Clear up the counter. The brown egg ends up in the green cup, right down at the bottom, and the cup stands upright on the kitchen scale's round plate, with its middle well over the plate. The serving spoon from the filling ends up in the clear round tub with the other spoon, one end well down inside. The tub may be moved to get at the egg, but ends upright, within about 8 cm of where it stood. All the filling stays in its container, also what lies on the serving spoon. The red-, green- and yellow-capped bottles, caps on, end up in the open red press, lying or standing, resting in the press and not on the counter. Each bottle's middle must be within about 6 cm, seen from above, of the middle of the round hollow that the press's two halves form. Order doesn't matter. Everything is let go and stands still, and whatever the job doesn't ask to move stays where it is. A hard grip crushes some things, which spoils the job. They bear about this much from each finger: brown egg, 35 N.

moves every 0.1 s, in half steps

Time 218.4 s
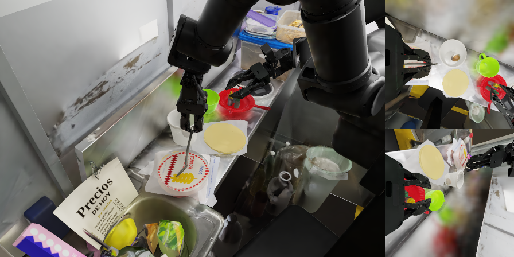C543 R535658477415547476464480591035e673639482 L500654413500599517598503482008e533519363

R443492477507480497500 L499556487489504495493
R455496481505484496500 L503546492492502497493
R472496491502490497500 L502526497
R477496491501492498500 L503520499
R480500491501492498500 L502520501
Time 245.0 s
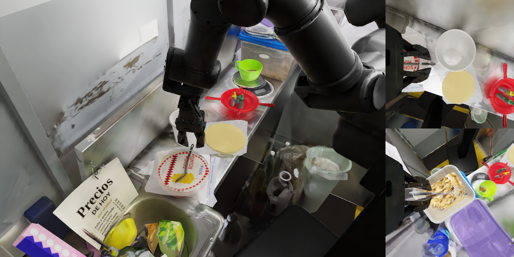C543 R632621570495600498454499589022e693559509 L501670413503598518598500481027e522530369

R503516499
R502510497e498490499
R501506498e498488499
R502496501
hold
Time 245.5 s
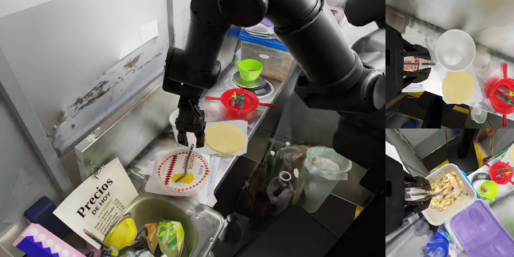C543 R633623570495600497454500589022e693558509 L501670414503598518598500481027e522530369

hold
hold
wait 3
R500500500498502499478 L500500500500500500473
R500500500498502499478 L500500500500500500473
R501500498500500500485 L500500500500500500482
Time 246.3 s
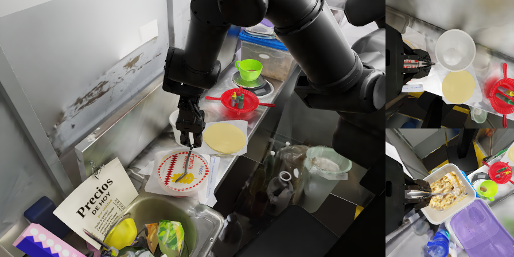C543 R632622570495600497455500589010e693558509 L501670414503598518598500481009e522530369

R501502498500500500491 L500500500500500500492
R500502500500500500491 L500500500500500500492
R500500500500500500491 L500500500500500500492
R499498504504494498491 L500482500503500499492
R497494508509488497491 L500466500507500497492
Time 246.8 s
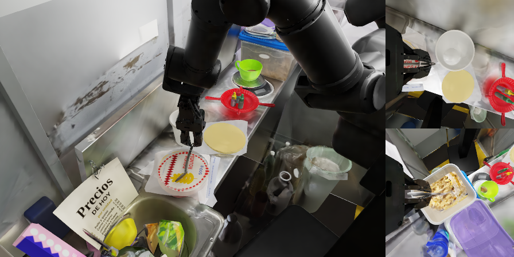C543 R632622570496600499452499588010e693558509 L501668414504598519598500481009e523529367

R494488513517480492491 L498444503514500497492
R493484514523474491491 L498430506517498497492
R494488508515482496491 L498450503513498499492
R494488505512484496491 L499450512517500500492
R493484510518480495491 L506440519525500495492
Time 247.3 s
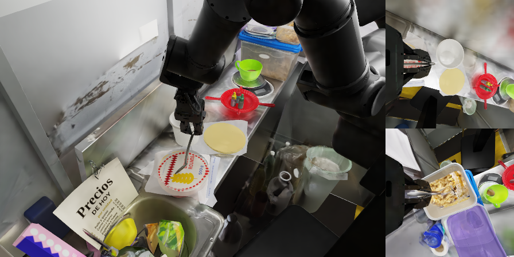C543 R631620573501599514437490577010e695557508 L502654416507594533598500480009e530524355

R491484506515480496491 L501438520525498495492
R493482507518478495491 L500440524528498495492
R490478510523474494491 L503436534536498493492e518520420
R492484504515482496491 L502458521525498495492e511518442
R493484503515482496491 L503458524525498495492
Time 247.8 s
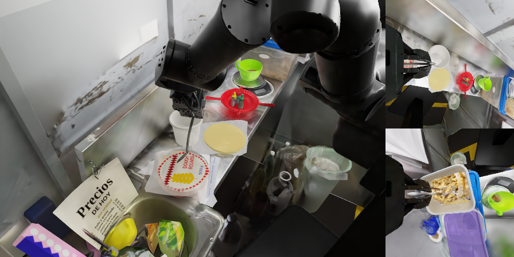C543 R629616575502596529423482562010e698557506 L502641423510583555598500481009e535526339

R491480506522476493491 L508444535532500493492
R490486500513482495491 L504460522522500496492
R492484502513482495491 L501460520524498497492
R491478503522476493491 L506446531533498494492
R493482500514482497491 L505462521523500494492
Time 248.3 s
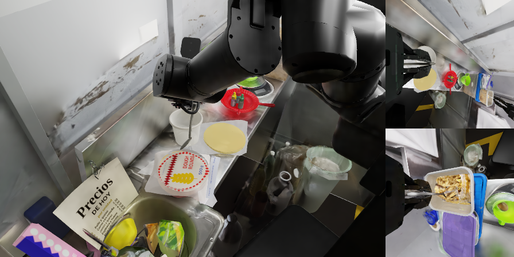C543 R627612576501590544412479543010e702558505 L504629430514567573598501481009e536531330

R492482497514482497491 L503460524523500494492
R493474500522476493491 L503446534532500493492
R493482495515482496491 L501464523522498496492
R493480495514482497491 L501470530523500494492
R492474497522474493491 L506460548532504493492
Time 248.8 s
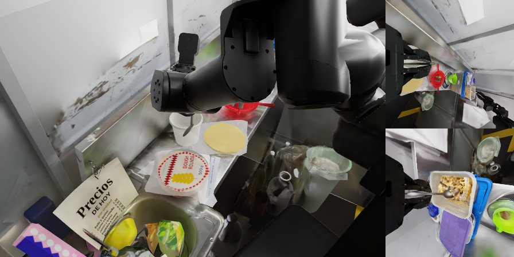C543 R625607576496582557405479523010e706560503 L505619439517547586598500480009e533539325

R488470492525470493491 L504466561536508491492
R488470489525470493491 L503474566533508491492
R489470488525472493491 L503486570530510492492
R490474486522474493491 L503492566526510494492
R492482490514482497491 L501496544518506495492
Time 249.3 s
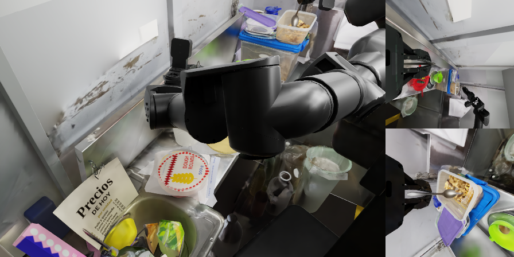C543 R623601573486570570401484495010e713564499 L506614455526522594596500473009e522558325

R492478487515482496491 L500496517507502497492
R489472485522474493491
R486470481523472494491
R491472484519478496491
R493476485515482496491
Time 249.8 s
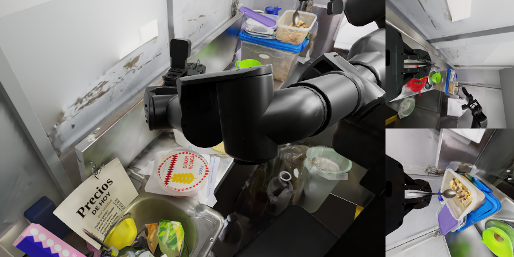C543 R620596570475559577404493473010e717568497 L506613456527520594596500472009e521561326

R496484492508490498491
R497486493507492500491
R496484492511488498491
R495482489511488498491
R495482489511488498491
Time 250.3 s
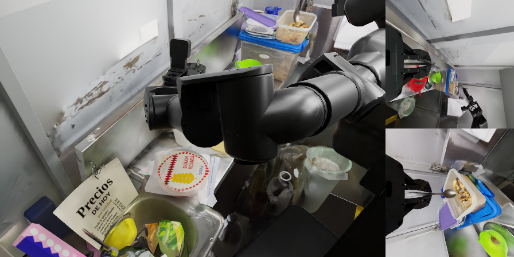C543 R620593568469553579407499464010e720571495 L506613456527521594596500472009e521561326

R494482491511488498491
R497488493506494499491
R498492496
R498494499
R498494499
R498496499
R498496499
R498496499
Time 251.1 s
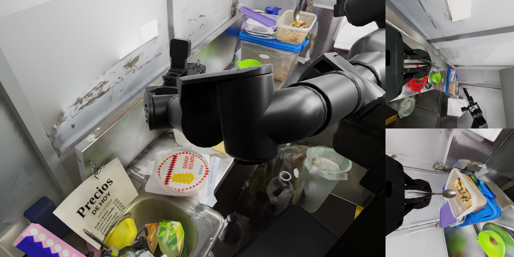C543 R619592567466551579408501460010e720572494 L506613456527521594596500472009e520561326

hold
hold
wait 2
R496492495 L498516499
R491482492 L496534499
R483468486 L493560500
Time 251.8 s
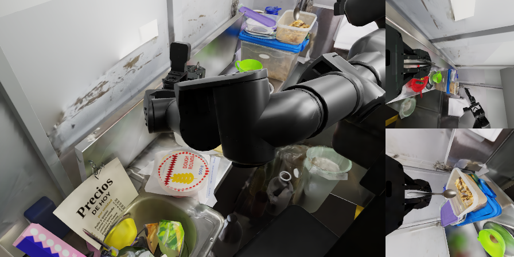C543 R618589565466551579408500460010e720570495 L505617456527520594596501472009e520564326

R477462484 L491574499
R475458483 L492578497
R477460484 L491574496
R487474491 L494548498
R494488498 L494542498
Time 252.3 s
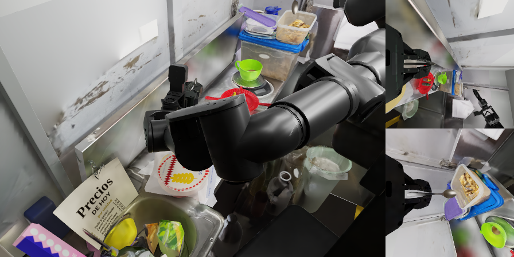C543 R613582561466551579408501460010e716564497 L504632456527520594596500472009e517576328

L494542498
L497546498
R502500504 L499536497
R502500504 L499528497
L499524497
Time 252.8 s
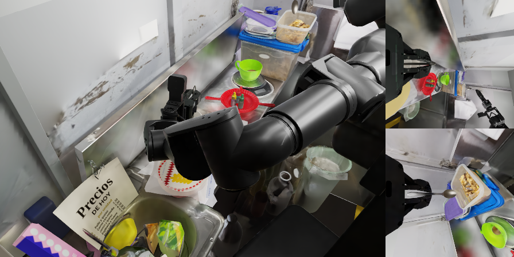C543 R613581562466551579408501460010e716564497 L503640456527520594596500472009e516583329

L501522498
L501520498
L501520498
L501520498
L501518498
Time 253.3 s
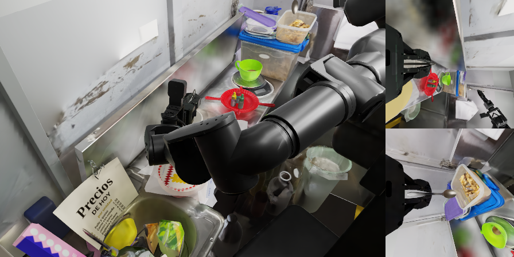C543 R613581562466551579408501460010e716564497 L503644456527520594596500472009e516586330

L501512498
L501508498
L501506498
L501504498
L501504498
L501504498
L501504498
hold
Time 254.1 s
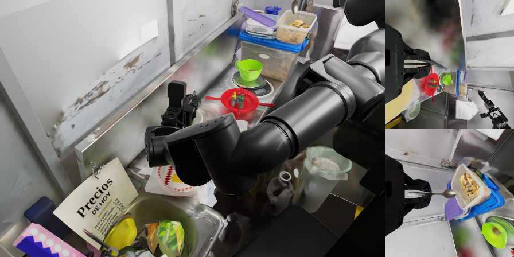C543 R613581562466550579408501460010e716564497 L503645455527520594596500472009e516587330

hold
hold
hold
L500500500500500500516
L500500500500500500516
L500500500500500500513
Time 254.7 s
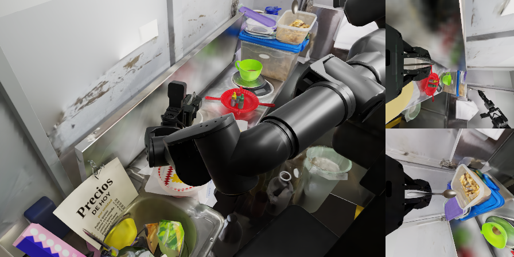C543 R613581562466550579408501460010e716564497 L503645455527520594596500472020e516587330

L500500500500500500506
hold
hold
hold
hold
R493500493502496501491 L498496489
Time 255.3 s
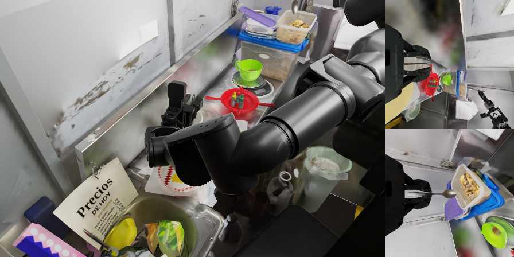C543 R613581562466550579408500460010e716564497 L503645455527520594596500472023e516586330

R487502486502492501491 L494490477
R477504474502486501491 L488484460
R470504470503484502491 L485480451
R461504458503478502491 L482480441
R453506448502474504491 L481478436497500501500
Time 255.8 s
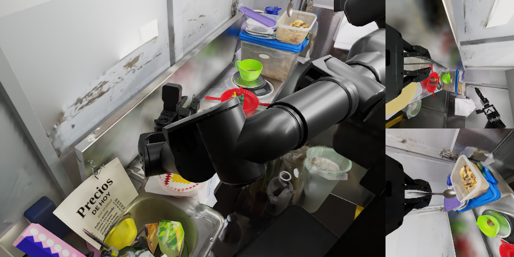C543 R605583555453548574415500447010e717565496 L499639444527520594596500472023e517576328

R450506446504474505491 L480478433493500503500
R448506445505472503491 L480478433491500503500
R448508445505472503491 L481476436489500502500
R450510446505474503491 L481474436489500502500
R449512443504474505491 L481472436491500503500
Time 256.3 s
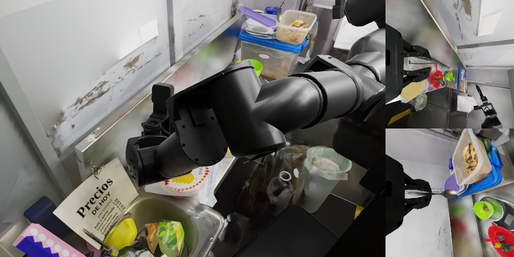C543 R592584541434543562431499428010e717566496 L495633427528527592596500471023e521560327

R449516443502474504491 L479472435489498505500
R451518444503474502491 L479472435489498505500
R449518443503474502491 L481470436491500503500
R450518442502476501491 L478472436491500503500
R449520443502476501491 L477470435489498505500e520456506
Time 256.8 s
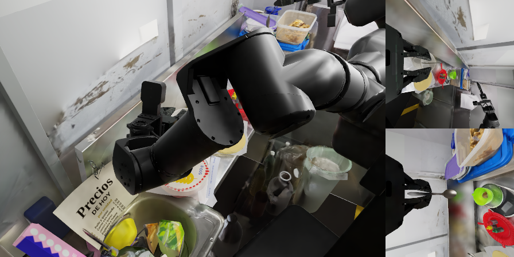C543 R579587528421538547448499414010e715565498 L490626411527536589596500471023e526548326

R449520443502476504491e479502517 L477470435489498505500e521456505
R450524442502478504491e478506519 L479474435488498504500
R452530440501478503491 L486484461493498503500
R450530439500476500491 L492492487
R450526442501478503491
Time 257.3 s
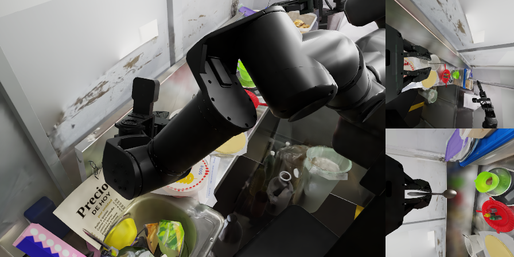C543 R567591515411534532466499406010e709565502 L487622401526542587596500472024e529542327

R451526444501480503491
R453532441501480503491
R450528442501480503491
R452532440499480502491
R452532443501480503491
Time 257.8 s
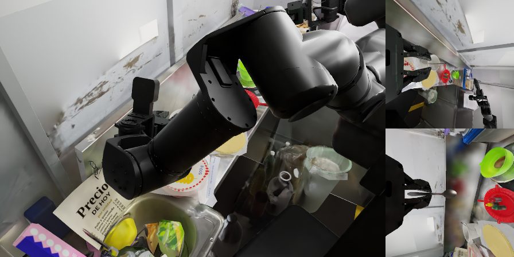C543 R555596501406530516483500401010e699563507 L487622401525542587596500472024e529542327

R454534444500482500491e449516525
R454534444500484500491e444518525
R450526442499484504491
R453530441498482503491
R455530442499484502491
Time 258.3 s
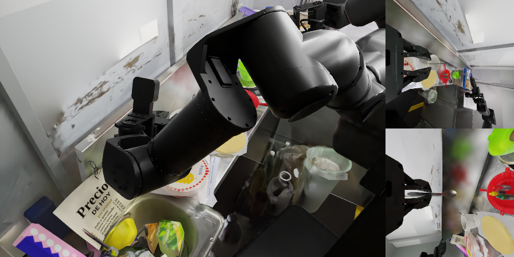C543 R543603488404527503497500400010e685566512 L487622401525542587596500472024e529542327

R455530442501486503491
R454528439499486504491
R456530441499486502491
R457530439499488502491
R457526436499488504491e438536506
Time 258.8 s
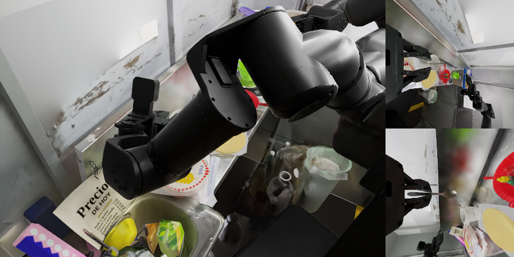C543 R532609474403523492508501400010e670570515 L487622401525542587596500472024e529542327

R458526437499488504491e440540502
R458524437498490503491
R458522437498490503491
R458520434498490503491
R459520436498492503491
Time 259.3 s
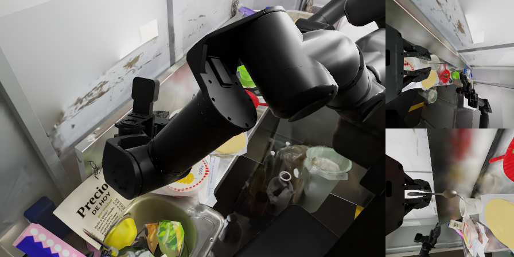C543 R522615460403520484517500401010e655577514 L487622401525542587596500472024e529542327

R459518433499492504491
R459518433499494504491e441542484
R461518434499494504491e443546480
R465518437497494505491
R470516448498494503491
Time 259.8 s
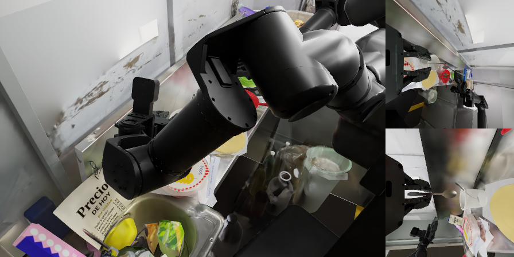C543 R512619446404516479522501402010e641586510 L487622401525542587596500472024e529542327

R475512456
R485504473
R489500478499498502491
R486500481
R486502478498498503491
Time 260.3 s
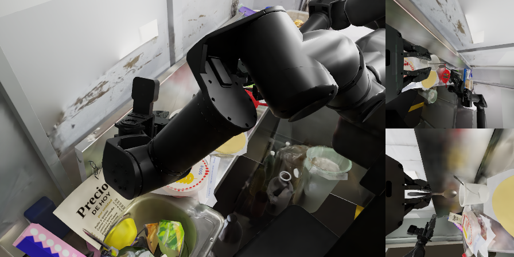C543 R509621440404516477523501403010e636588507 L487622401525542587596500472024e529542327

R489500480
R491502484
R492502483
R491502484e493520493
R491500484499498502491e496522492
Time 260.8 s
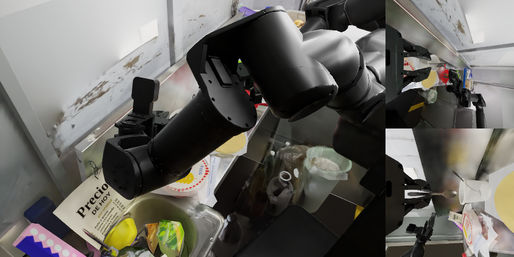C543 R507623436404515476524501403010e633591505 L487622401525542587596500472024e529542327

R494498491
R497498493
R498496496
R498496496
R499496497
R501496496
R501496496
R499496497
hold
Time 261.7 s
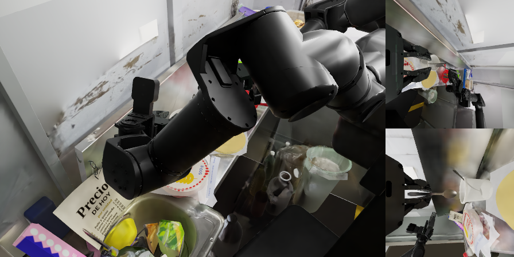C543 R506622435404514476525500403010e633593504 L487622401525542587596500472024e529542327

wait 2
R498512499
R498526499502500497491
R496550499503500492491
R494560501501500491491
R494572501502500489491
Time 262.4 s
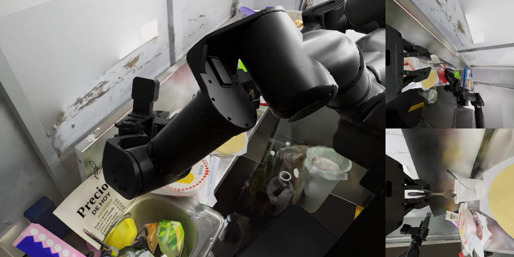C543 R505631435405518475525500403010e631596503 L487622401525542587596500472024e529542327

R494576501502500489491e497540486
R496552499502500494491e502536489
R496542502499502494491
R494540501501500496491
R494544501502500494491
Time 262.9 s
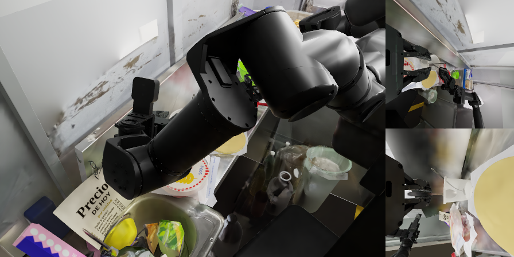C543 R504642435406523476525500403010e631602500 L487622401525542587596500472024e529542327

R497538501
R500530500e506524492
R502526501e507526493
R499522504499502497491
R498520506
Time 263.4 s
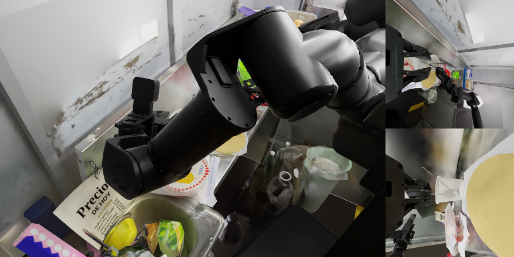C543 R503649435406525476525500403010e631606499 L487622401525542587596500472024e529542327

R498518503
R499520502
R502520501
R502514501e508516496
R502508501e507514497
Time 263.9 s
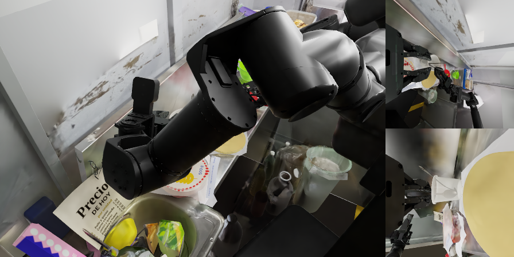C543 R503651434406525476525500403010e631608497 L487622401525542587596500472024e529542327

R499504504
R499504504
R499502504
R499502504
R499502504
R499502504
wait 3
R500500500501500498519
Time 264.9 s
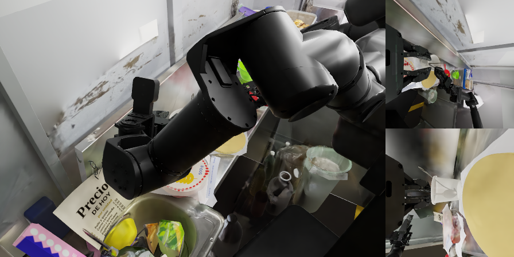C543 R503652435406526476525500403011e631609497 L487622401525542587596500472024e529542327

R500500500501500498519
R500496500500500500516
R501498498500498500507
hold
hold
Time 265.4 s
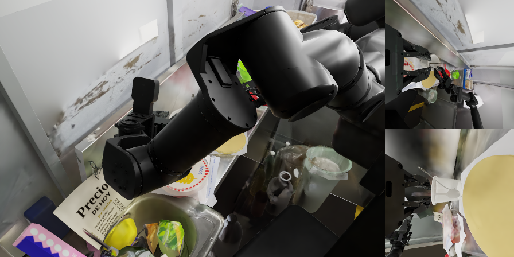C543 R503652435406526476525501403027e632608498 L487622401525542587596500472024e529542327

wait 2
R507500500
R515496503
R524492507
R532490510
R547482513
